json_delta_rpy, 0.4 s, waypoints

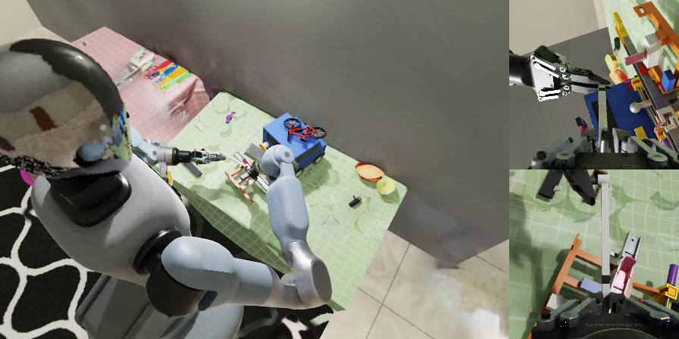R 454 47 135, 14 51 -85, 95 16 26, 8. L 410 152 158, 67 -74 -6, 21 27 -94, 20. Camera -15 -393 1122, 41 36 -84, 67 -75 0

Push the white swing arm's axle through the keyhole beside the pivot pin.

{"right": {"position": {"x": -6.5, "y": -10.6, "z": 7.6}, "rotation": {"roll": -2.8, "pitch": -14.1, "yaw": 7.9}, "grip": 0.00}, "left": {"position": {"x": 18.7, "y": 24.2, "z": -15.8}, "rotation": {"roll": 13.5, "pitch": 6.4, "yaw": 0.2}, "grip": 0.20}}
